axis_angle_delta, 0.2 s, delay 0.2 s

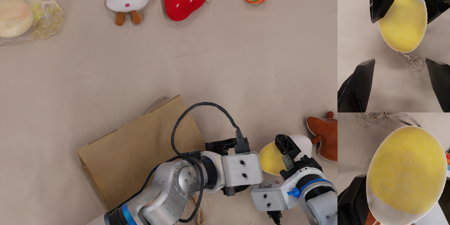R 302 -215 58, 73 3 -68, 65 28 70, 64. L 297 -143 72, 18 -78 -60, -96 0 -29, 56. Camera 141 23 817, 34 -6 -94, -17 -99 0

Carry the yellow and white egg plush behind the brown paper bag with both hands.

right position: 0.0 0.0 0.0; rotation: -0.19 -0.62 -0.76 0.1; gripper: 2.5
left position: 0.3 -1.7 -1.8; rotation: -0.01 1.00 0.01 1.1; gripper: 5.5
